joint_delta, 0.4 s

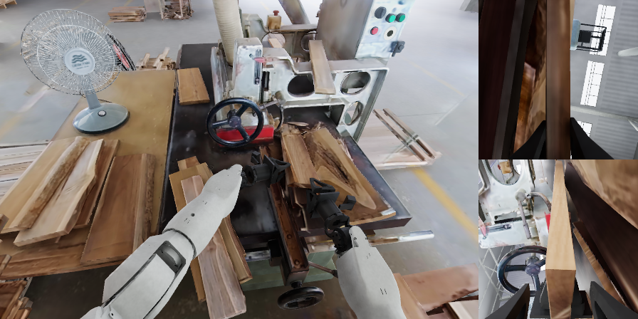R joints 1 -7 3 96 -106 -8 -12, 668 -190 109, 97 22 -13, -15 11 -98, 52. L joints 44 8 -48 -44 122 42 5, 772 -126 97, 38 -91 -15, 16 -10 98, 20. Torso joints -164. Base. Head 0 44. Camera 158 58 724, 72 -1 -69, -1 -100 0

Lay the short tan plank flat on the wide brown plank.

R475502503470504496505501 L500500500500500500500480 B500500500
